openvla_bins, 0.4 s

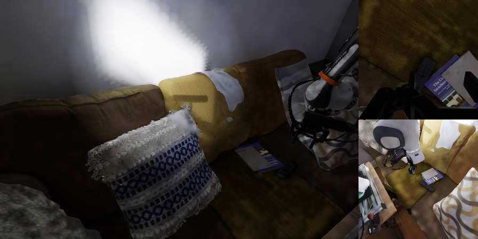R 541 110 953, -13 87 48, -90 -30 31, 68. Camera 999, 8 -82 -56

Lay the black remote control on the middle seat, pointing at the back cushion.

139 144 162 125 143 139 200
